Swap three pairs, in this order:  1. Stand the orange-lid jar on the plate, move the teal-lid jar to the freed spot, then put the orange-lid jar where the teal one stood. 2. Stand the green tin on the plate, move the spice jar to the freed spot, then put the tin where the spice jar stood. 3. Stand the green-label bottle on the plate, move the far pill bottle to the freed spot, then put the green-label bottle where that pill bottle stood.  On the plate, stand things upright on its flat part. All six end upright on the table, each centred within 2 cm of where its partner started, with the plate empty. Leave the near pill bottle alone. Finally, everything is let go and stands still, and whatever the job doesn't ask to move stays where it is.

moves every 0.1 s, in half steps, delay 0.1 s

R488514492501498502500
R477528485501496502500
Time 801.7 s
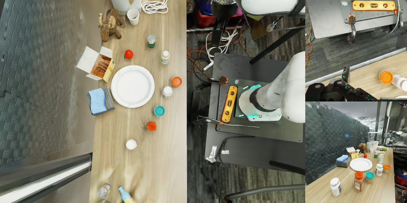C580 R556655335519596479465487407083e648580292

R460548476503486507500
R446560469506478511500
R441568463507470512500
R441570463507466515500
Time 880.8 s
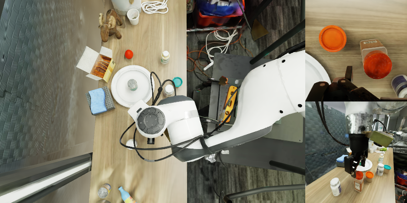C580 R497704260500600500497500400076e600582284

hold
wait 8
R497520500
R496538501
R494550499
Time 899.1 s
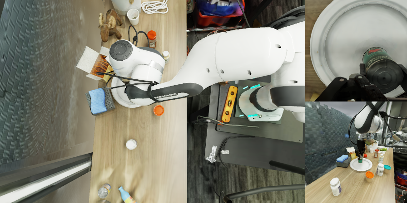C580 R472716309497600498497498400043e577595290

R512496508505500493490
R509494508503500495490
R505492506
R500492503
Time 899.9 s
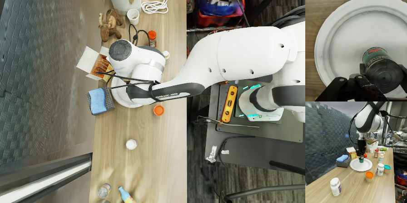C580 R474715310500600500497500400043e578594290

R496502501
R497502503
R496502501
R496502501
R497502500
R498504501
R498504501
R498504501
R502484493
R506464485
R515452465500498500490
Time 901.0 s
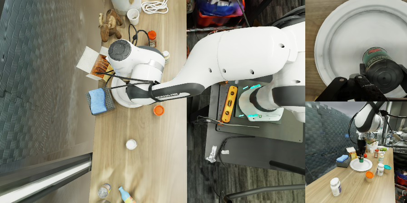C580 R474714310500600500497500400043e578594290

R526444443500496500490
R536448427500492500490
R547456418498488501490
R556470416498486501490
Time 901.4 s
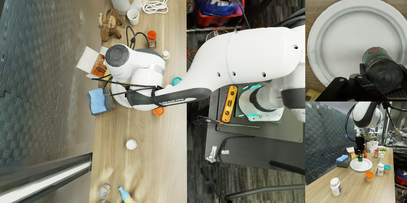C580 R474708303500600501500501400043e581592288

R563478416498486501490
R564484414498486501490
R562488414497486503490
R559490414497486503490
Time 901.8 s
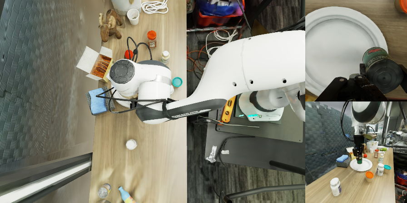C580 R480706291501600501507501400043e587588286

R557492415498486504490
R556496416497486505490
R553498416497486505490
R551506417498486507490
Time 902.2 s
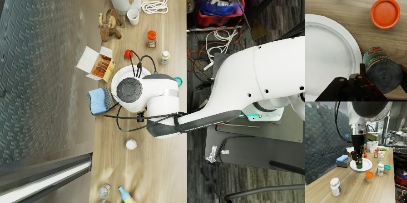C580 R485705280503600501513501401043e591586285

R548514420498486507490
R546530427498488507490
R543540432498490507490
R533532455498494507490
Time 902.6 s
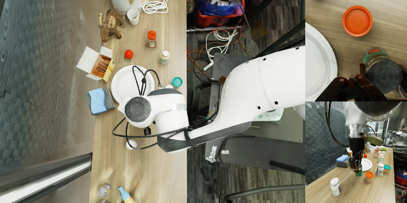C580 R492708266503600501521500402043e593585283

R523538468498496507490
R516542479498498507490
R512548483498498507490
R507542484498500507490
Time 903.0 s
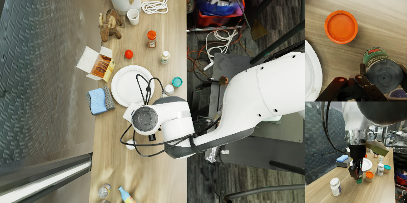C580 R495713262502600501523500403043e593585282

R506540485497500505490
R503534487497500505490
R502530490497500505490
R502528490497500505490
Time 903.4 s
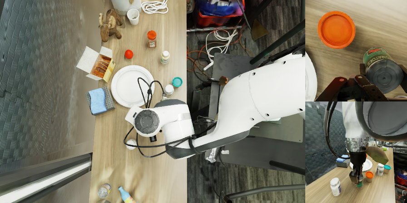C580 R496719261502600502524501403043e591587280

R502528490497500505490
R503526487495500507490
R503526487495500507490
R504522489494502505490
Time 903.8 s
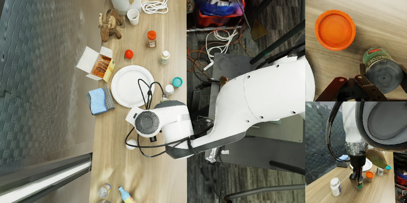C580 R496722261502600502524502403043e589588279

R504516489495502504490
R502510490494502505490
R501506489494502505490
R501504489494502505490
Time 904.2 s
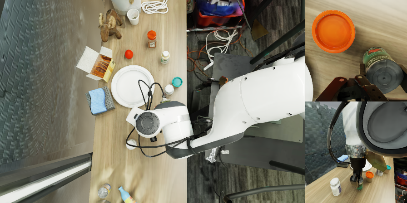C580 R496723261502600503524502403043e588588279

R502504490494502505490
R504504492495502504490
R505504496497500503533
R504500499498500501533
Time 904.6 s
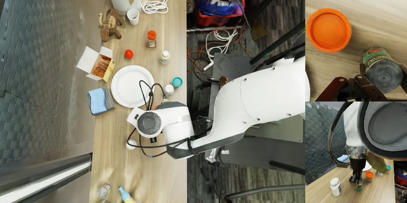C580 R496724259500600501523501403043e588588279

R504500499497500500533
R503498500497498500526
R501496502500498500517
R501494502500498500509
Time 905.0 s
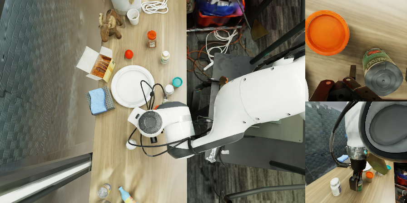C580 R496725259500600500522500402071e588588279

R501494502
R500494500
R501496502
hold
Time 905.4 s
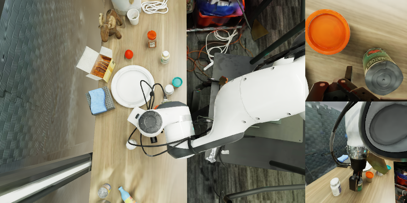C580 R496724259500600500523500403076e588588279

hold
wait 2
R501474502
R501448502
R506414523
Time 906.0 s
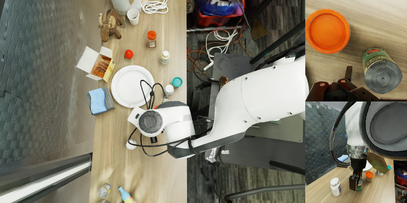C580 R496723259499600499523500403076e590588280

R512390547
R515400573503502497500
R521418589
R525448598504506499500
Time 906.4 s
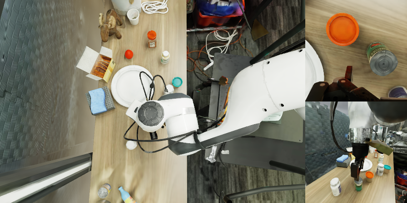C580 R496710264499600498522498402076e597584284

R528470598504506499500
R528482598505508496500
R528488598505508496500
R525488598505508496500
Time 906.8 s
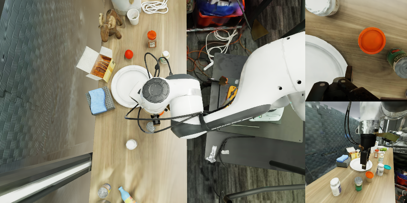C580 R499704278499600498518498402076e604581290

R525488598504508499500
R525486598504508499500
R524486596504508499500
R524486596503508497500
